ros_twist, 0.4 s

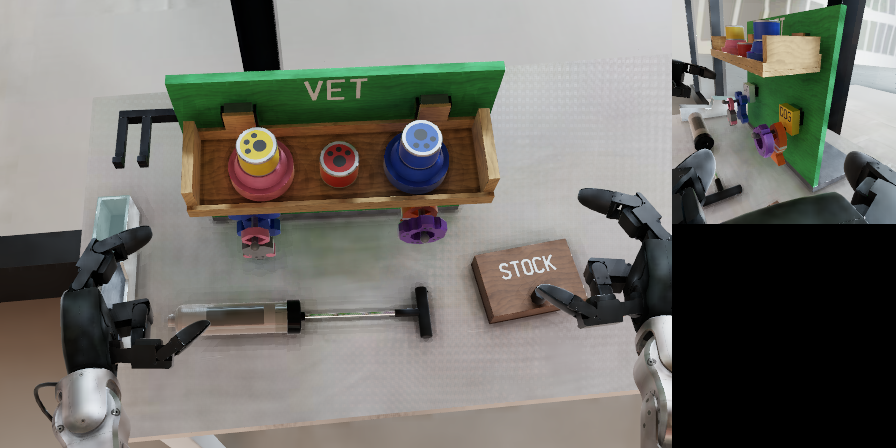R 316 -197 148, 56 83 -2, 83 -55 6, 95, tips -18 26 127, -21 135 125, -47 42 59. L 315 191 142, 49 -87 -3, 87 49 2, 96, tips 17 29 123, 16 142 132, 45 42 55. Camera 51 56 776, 43 -4 -90, -10 -100 0

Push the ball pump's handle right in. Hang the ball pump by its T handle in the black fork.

right_twist: {linear: {x: -0.011, y: 0.031, z: -0.023}, angular: {x: -0.63, y: -0.14, z: 0.14}}
right_gripper: {position: 0.043}
right_thumb: {thumb_x: 0.009, thumb_y: 0.054, thumb_z: 0.007}
right_index: {index_x: 0.010, index_y: -0.044, index_z: 0.005}
right_middle: {middle_x: 0.000, middle_y: 0.000, middle_z: 0.000}
left_twist: {linear: {x: -0.001, y: -0.009, z: -0.028}, angular: {x: 0.60, y: 0.19, z: -0.15}}
left_gripper: {position: 0.054}
left_thumb: {thumb_x: -0.013, thumb_y: 0.046, thumb_z: 0.007}
left_index: {index_x: -0.009, index_y: -0.049, index_z: 0.006}
left_middle: {middle_x: 0.000, middle_y: 0.000, middle_z: 0.000}
